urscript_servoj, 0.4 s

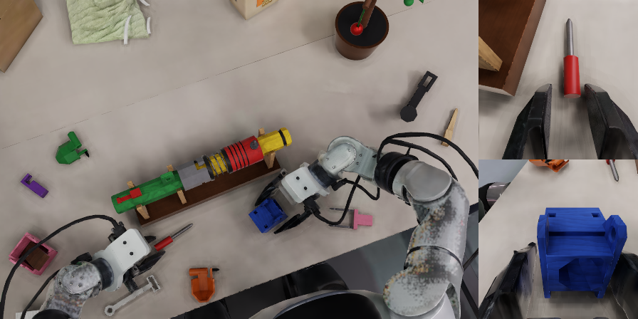R joints -51 -44 92 36 54 -40 61, 220 -47 15, -25 86 -45, 96 28 1, 52. L joints -46 79 -97 13 -56 -29 -37, 234 159 10, 21 -72 -66, -96 -27 -1, 24. Camera 66 65 940, 28 -10 -96, -33 -94 0
servoj([-0.8918, -0.7674, 1.6065, 0.6232, 0.9425, -0.6911, 1.0665]) # right
rq_move(87) # right
servoj([-0.8046, 1.3725, -1.6934, 0.2275, -0.9711, -0.5085, -0.6427]) # left
rq_move(177) # left

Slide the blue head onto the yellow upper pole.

servoj([-0.8950, -0.8312, 1.5764, 0.6561, 1.0034, -0.7218, 1.1838]) # right
servoj([-0.8082, 1.4675, -1.6872, 0.2316, -1.0101, -0.5573, -0.7479]) # left
